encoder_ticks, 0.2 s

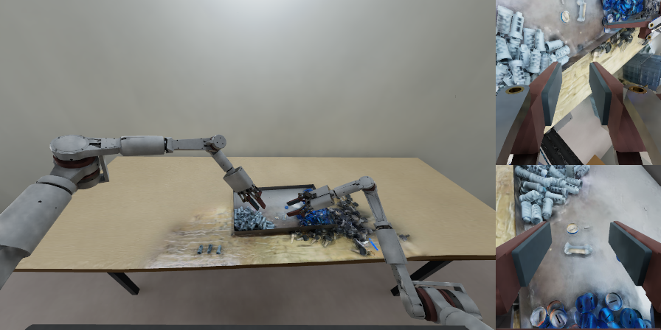R joints 132 -73 -94 -71 67 98 -68, 611 -190 67, 14 76 -64, 98 -18 0, 53. L joints -10 84 21 -68 -143 55 -24, 577 -49 128, -20 -58 -79, -25 -75 62, 26. Torso joints 634. Base. Head 0 36. Camera 109 0 679, 81 0 -59, 0 -100 0
3549,1220,977,1244,2812,3161,1276,53,1940,3002,2290,1271,426,2669,1777,26,634,0,0,2048,2048,2458

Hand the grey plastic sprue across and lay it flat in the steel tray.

done
